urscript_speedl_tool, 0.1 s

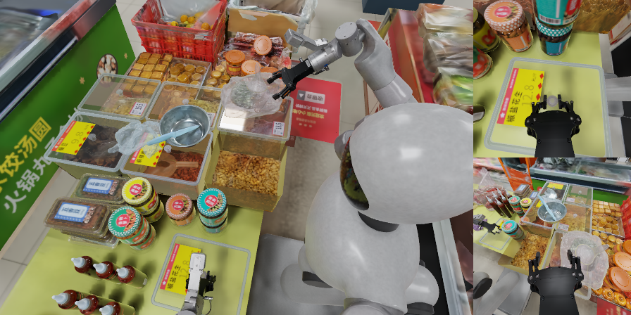R 131 592 667, -80 59 -12, -16 -1 99, 71. L -108 946 140, 5 77 63, 100 0 -8, 28. Camera 992, 1 84 55, 100 -1 0

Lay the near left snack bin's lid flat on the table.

speedl(in_tool([0.000, 0.000, 0.000, 0.00, 0.00, 0.00]), a=5) # right
rq_move(0) # right
speedl(in_tool([-0.035, 0.006, 0.037, 0.00, -0.02, -0.02]), a=5) # left
rq_move(213) # left
